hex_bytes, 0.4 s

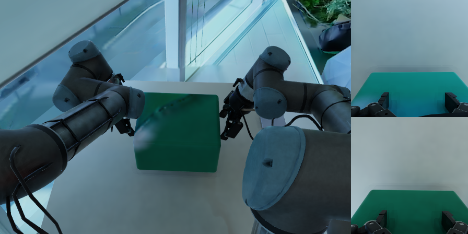R 147 839 696, -36 93 2, -5 0 -100, 87. L -130 838 710, 37 93 -2, 5 0 100, 88. Camera 975, 0 75 66, 100 0 0

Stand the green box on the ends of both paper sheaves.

C825C861A7F37FA7E3002372A159CA7EF8007D0000
